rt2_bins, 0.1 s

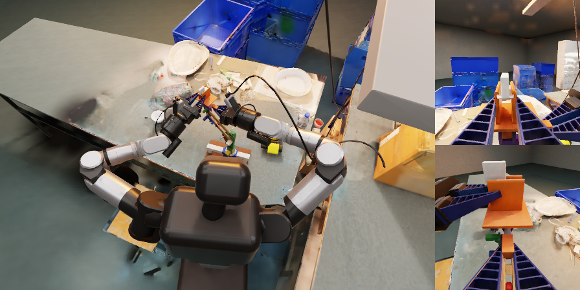R 502 30 361, 55 78 -29, 82 -57 2, 16. L 525 95 419, 80 -54 26, -57 -82 3, 28. Camera -172 -22 1221, 49 3 -87, 8 -100 1

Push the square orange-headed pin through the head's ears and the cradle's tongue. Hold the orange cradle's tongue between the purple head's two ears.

0 129 129 128 128 128 128 255 128 128 128 128 128 128 255
